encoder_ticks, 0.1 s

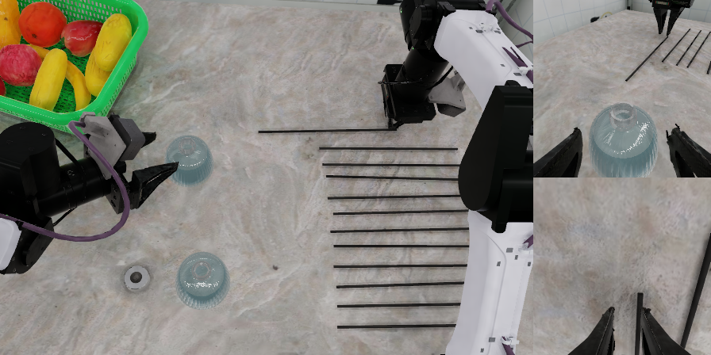R joints 2 137 116 -67 1 87, 470 -305 24, 3 -2 -100, -100 -5 -3, 18. L joints -18 102 29 54 37 11, 350 87 93, 54 -80 -26, -83 -56 1, 58. Camera 4 -5 708, 45 -9 -89, -3 -100 9
2076,3610,3366,1284,2061,3042,18,1839,3212,2375,2665,2470,2171,58

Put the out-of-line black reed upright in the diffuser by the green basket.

2079,3606,3352,1283,2044,3062,28,1823,3290,2416,2724,2476,2156,57
